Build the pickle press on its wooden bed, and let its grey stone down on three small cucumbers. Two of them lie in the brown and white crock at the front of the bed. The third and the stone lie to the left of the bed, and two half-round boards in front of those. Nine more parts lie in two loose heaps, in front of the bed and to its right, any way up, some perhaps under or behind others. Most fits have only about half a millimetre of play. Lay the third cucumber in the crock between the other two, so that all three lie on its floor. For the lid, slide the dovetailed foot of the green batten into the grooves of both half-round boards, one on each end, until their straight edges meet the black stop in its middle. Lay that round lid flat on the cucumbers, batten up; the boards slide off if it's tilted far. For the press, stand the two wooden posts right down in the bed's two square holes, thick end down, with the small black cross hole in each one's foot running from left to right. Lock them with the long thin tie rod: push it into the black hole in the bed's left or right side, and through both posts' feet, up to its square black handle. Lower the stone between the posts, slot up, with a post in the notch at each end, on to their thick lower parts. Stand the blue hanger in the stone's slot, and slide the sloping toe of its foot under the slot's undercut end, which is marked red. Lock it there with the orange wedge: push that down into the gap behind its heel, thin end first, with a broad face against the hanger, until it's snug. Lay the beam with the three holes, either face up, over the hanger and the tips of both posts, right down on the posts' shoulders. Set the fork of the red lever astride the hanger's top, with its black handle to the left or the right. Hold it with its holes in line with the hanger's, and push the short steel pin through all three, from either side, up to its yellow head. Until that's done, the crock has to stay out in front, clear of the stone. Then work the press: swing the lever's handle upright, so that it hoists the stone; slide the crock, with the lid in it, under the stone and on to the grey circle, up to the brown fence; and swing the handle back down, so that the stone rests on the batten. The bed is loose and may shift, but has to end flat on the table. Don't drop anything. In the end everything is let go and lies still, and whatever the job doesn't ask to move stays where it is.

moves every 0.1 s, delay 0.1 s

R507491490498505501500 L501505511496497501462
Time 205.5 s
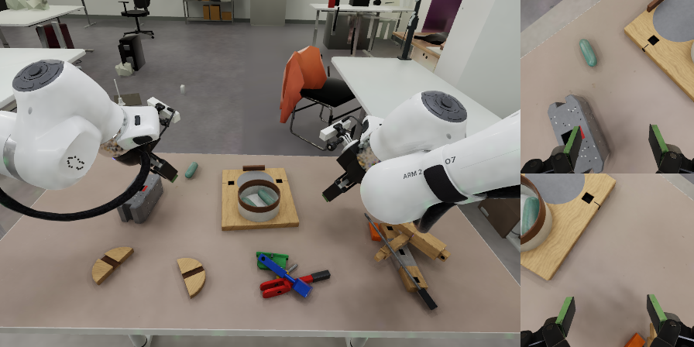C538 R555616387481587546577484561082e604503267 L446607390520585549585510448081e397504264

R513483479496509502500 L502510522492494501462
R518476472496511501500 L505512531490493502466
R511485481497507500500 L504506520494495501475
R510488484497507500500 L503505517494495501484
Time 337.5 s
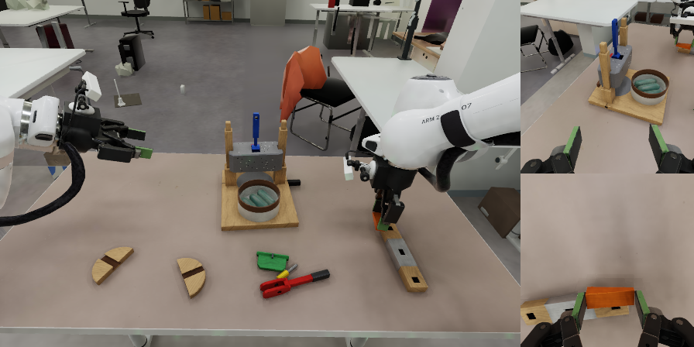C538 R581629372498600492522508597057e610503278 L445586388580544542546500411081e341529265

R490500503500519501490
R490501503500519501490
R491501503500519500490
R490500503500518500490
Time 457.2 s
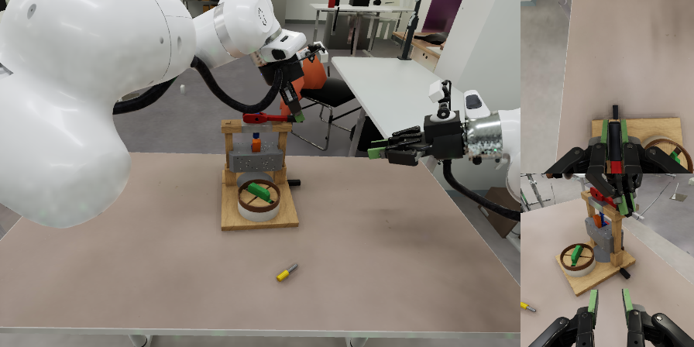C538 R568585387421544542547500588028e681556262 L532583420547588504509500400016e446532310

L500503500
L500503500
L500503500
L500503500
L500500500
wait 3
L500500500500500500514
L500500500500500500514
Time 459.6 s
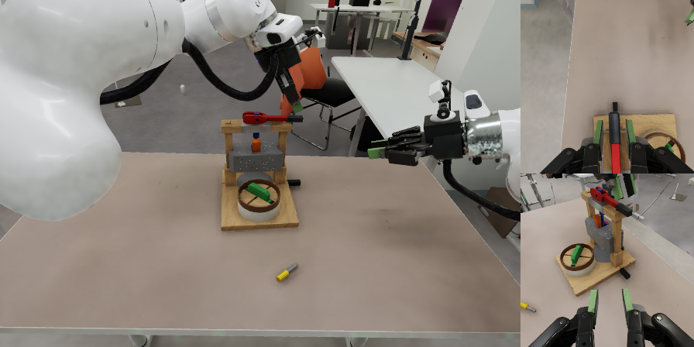C538 R568585387421544542547500588028e681556262 L529574419548588504509500400030e444530310

L498497500
L502504500
L501502501
hold
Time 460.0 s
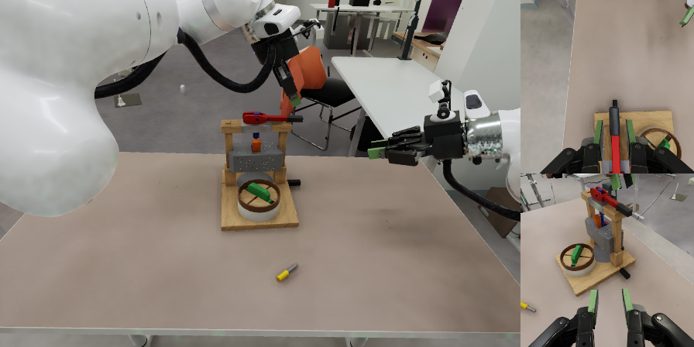C538 R568585387421544542547500588028e681555262 L528572419547588504509500400030e443530310

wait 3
Re494485497
Re488472495
Re482462492
Re481464493
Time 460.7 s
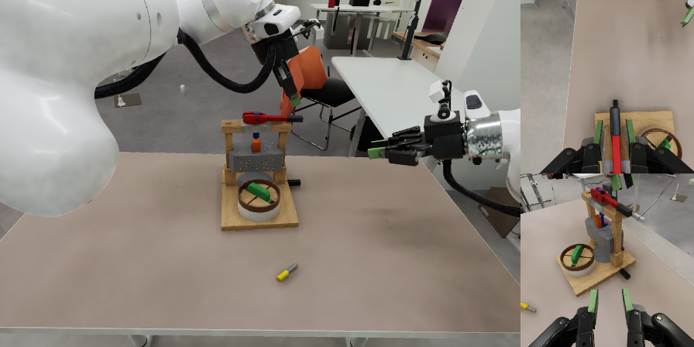C538 R568585387421544542547500588028e679550261 L528572419547588504509500400030e443530310

Re480467493
R501502501e476462493
R499502500502500497500e471459493
Re469460493
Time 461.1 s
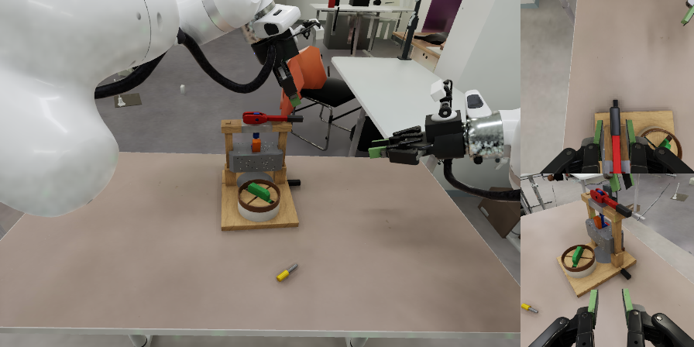C538 R569585387421544542547501588028e671538259 L528572419547588504509500400030e443530310

Re468463493
Re465463493
R498501500e463464493
R497501500e461466494
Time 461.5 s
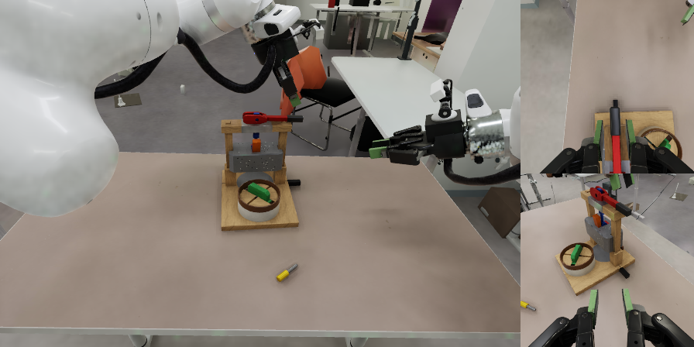C538 R569585387421544542547500588028e663528257 L528572419547588504509500400030e443530310

R497500500e460468494
R498499500e459470493
R498500501e457471494
R497500501e456473495
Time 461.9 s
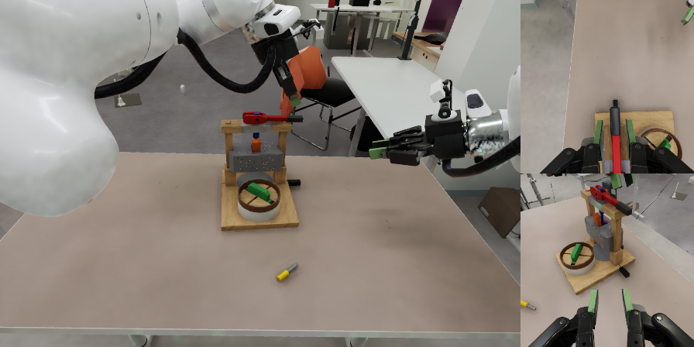C538 R569585386421545542547500588028e650518254 L528572419547588504509500400030e443530310

R497500501e455475496
R498500501e454477496
R498500501e453479497
R497500501e452481498
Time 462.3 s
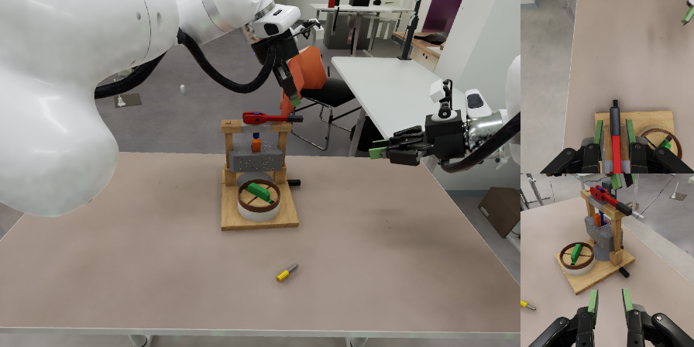C538 R569585386421544542547499588028e638512253 L528572419547588504509500400030e443530310

R497502501e451483500
R499502501e451486501
R499502501e451488501
R498502501e450490503
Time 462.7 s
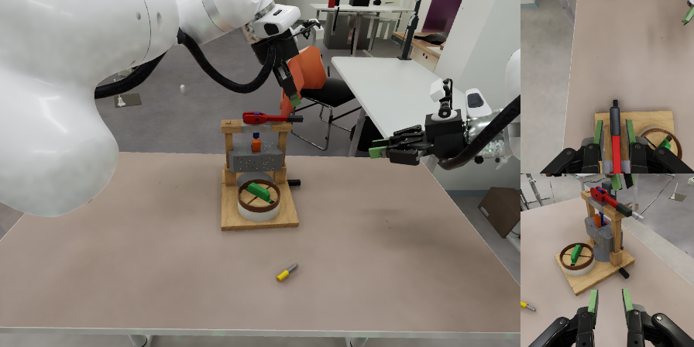C538 R569584386421544543547499588028e623507252 L528572419547588504509500400030e443530310

R498503501
R499503501
R499503501
R499502501
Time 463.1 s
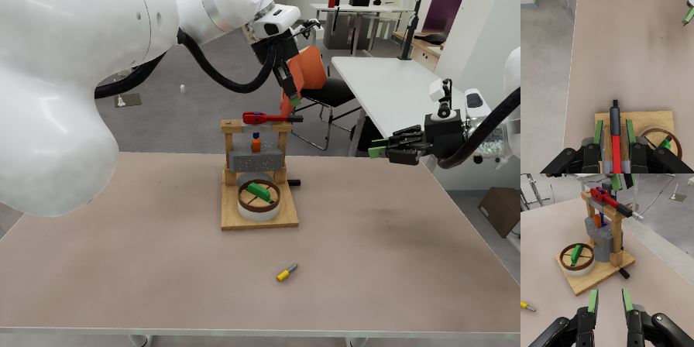C538 R568585387421544543547499588028e615505252 L528572419547588504509500400030e443530310

hold
R502500501
hold
hold
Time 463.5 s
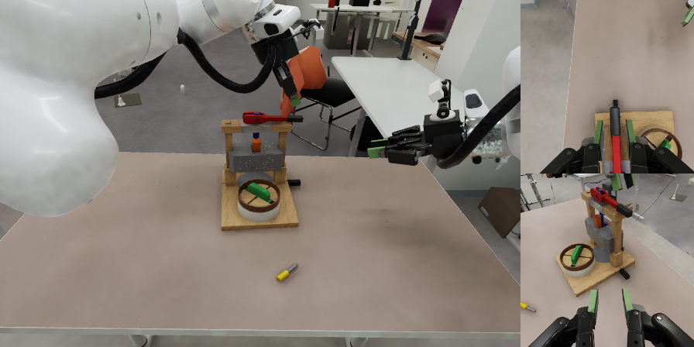C538 R568585387421544542547500588028e614505253 L528572419547588504509500400030e443530310

hold
hold
hold
hold
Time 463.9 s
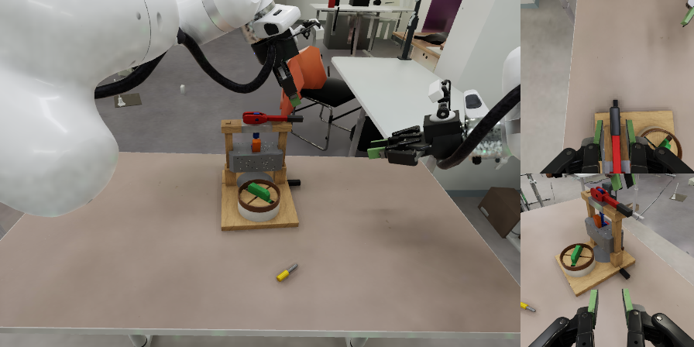C538 R568585387421544542547500588028e613504255 L528572419547588504509500400030e443528308

R495499506501498505506 L499501485499497502500
R489497512502495510506 L497503470498494505500
R490498516502494511500 L497503465498493506500
R490498516502494510500 L496503468498493505500
R487495514502493511500 L494504470498493505500
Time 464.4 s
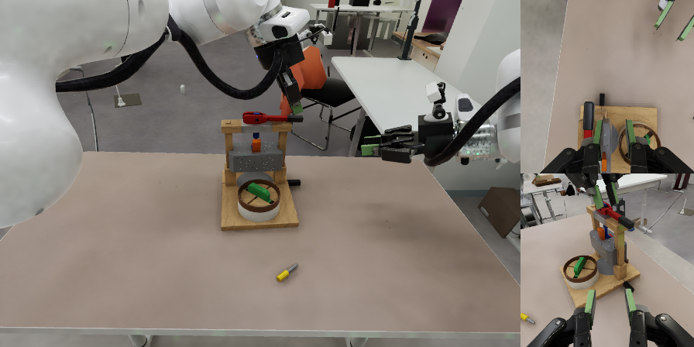C538 R564584392412531537540503592034e612503266 L527573407540591505518498402030e441522299

R489497513502494511500 L495502470498493505500
R490499515502494510500 L496499469498493505500
R488496514502494511500 L494499469498493506500
R489496513502494510500 L496498470498493505500
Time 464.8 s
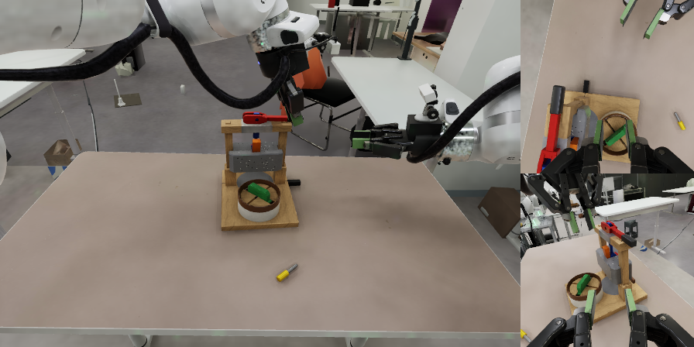C538 R559582397405514529530506595034e610504280 L525573393532594506528496404030e436516291

R490498514502494510500 L496497470498493505500
R489496514502494511500 L494499470498493506500e478488491
R489497514502494510500 L495498469498493506500e478489493
R489499513502494509500 L495501470499493505500
